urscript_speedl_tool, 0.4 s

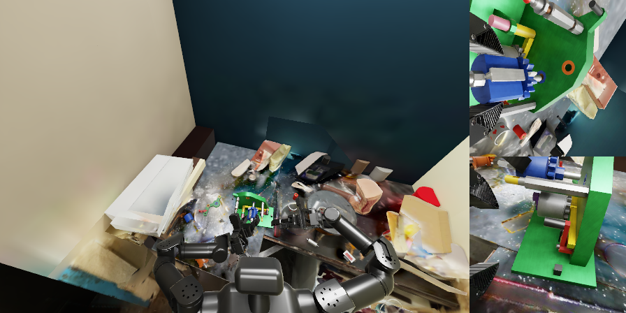R 245 1096 496, -69 71 16, 72 69 7, 69. L 101 1063 533, 39 44 81, 85 -50 -14, 60. Camera 1192, 0 71 70, 100 0 0

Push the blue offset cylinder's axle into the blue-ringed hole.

speedl(in_tool([0.000, 0.000, 0.000, 0.00, 0.00, 0.00]), a=5) # right
rq_move(86) # right
speedl(in_tool([-0.005, -0.004, 0.011, 0.01, 0.03, -0.01]), a=5) # left
rq_move(209) # left
